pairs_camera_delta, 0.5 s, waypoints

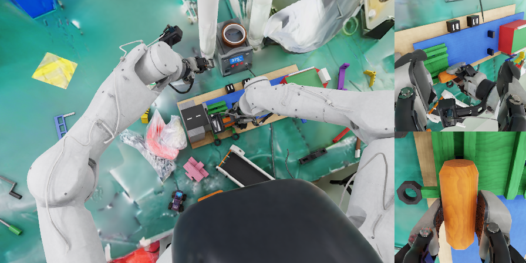R 134 -41 1030, -22 26 94, -31 -93 18, 35. L 12 -194 860, 48 -16 86, 81 -30 -51, 70. Camera 1044, 0 -22 -98

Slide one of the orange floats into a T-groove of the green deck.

R: position x=-16 y=+5 z=+0 rotation rx=+0.2 ry=+0.5 rz=+0.0 grip=-4 | L: position x=+0 y=+0 z=+0 grip=+1
